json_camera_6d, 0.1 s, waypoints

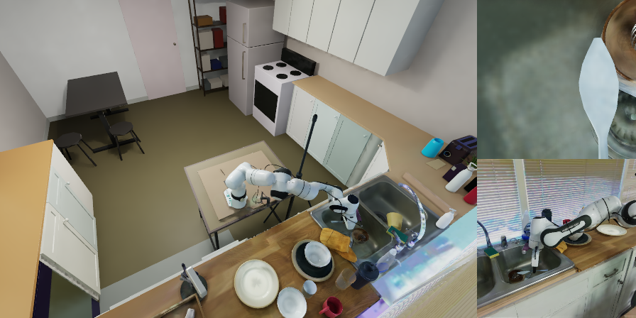R 776 464 1658, 16 63 76, 2 76 -65, 25. Camera 1436, 0 -72 -69
{"arm": {"position": [0.776, 0.464, 1.658], "rotation": [0.987, -0.117, -0.107, 0.021, 0.764, -0.645], "gripper": 0.025}}

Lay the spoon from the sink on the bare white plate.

{"arm": {"position": [0.756, 0.392, 1.617], "rotation": [0.989, -0.098, -0.109, 0.008, 0.780, -0.625], "gripper": 0.023}}
